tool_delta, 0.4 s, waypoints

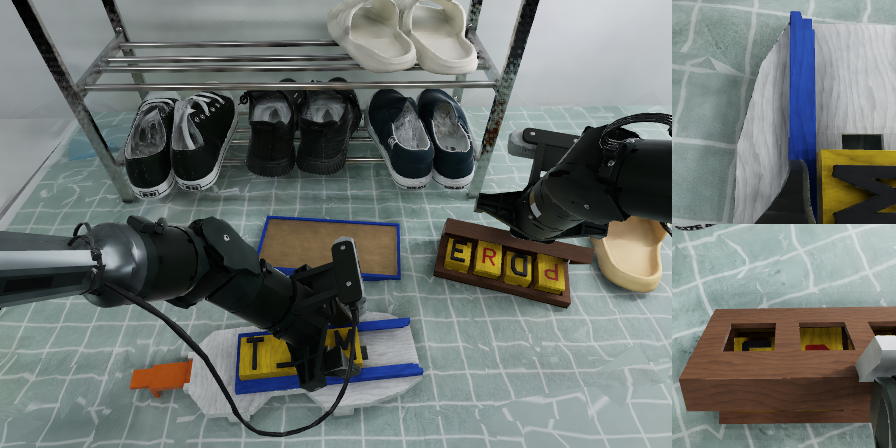R 247 404 379, 16 85 50, 95 0 -31, 0. L 9 460 242, 57 82 7, 11 1 -99, 61. Camera 527, 0 72 69, 100 0 0

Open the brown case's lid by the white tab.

R547500507500489500501 L500500500500500500499
